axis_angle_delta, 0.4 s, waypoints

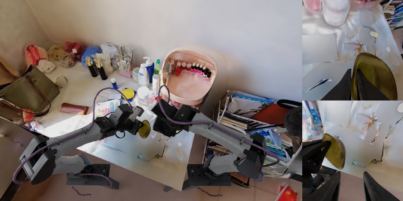R 162 -51 193, 15 33 -93, -28 -89 -36, 33. L 213 39 126, 31 -60 -74, -59 -73 34, 7. Camera -137 -22 972, 50 1 -86, 1 -100 -1

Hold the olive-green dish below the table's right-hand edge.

right position: -0.3 0.7 -0.5; rotation: -0.71 0.56 0.43 0.6; gripper: 3.2
left position: 0.3 -0.9 1.1; rotation: -0.77 -0.61 0.19 2.3; gripper: 0.0
